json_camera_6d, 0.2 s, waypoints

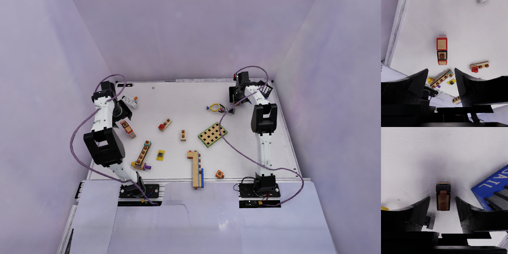R 310 -172 1183, -1 2 100, 100 -4 1, 72. L -370 -27 959, -18 30 94, 75 -58 32, 70. Camera 953, -2 -51 -86
{"right": {"position": [0.310, -0.172, 1.183], "rotation": [-0.037, -0.999, 0.021, 0.999, -0.037, 0.011], "gripper": 0.072}, "left": {"position": [-0.370, -0.027, 0.959], "rotation": [-0.638, -0.761, 0.118, 0.749, -0.578, 0.324], "gripper": 0.070}}

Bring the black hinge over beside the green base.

{"right": {"position": [0.313, -0.174, 1.185], "rotation": [-0.030, -0.999, 0.013, 1.000, -0.030, 0.004], "gripper": 0.072}, "left": {"position": [-0.370, -0.027, 0.959], "rotation": [-0.638, -0.761, 0.118, 0.749, -0.578, 0.324], "gripper": 0.071}}
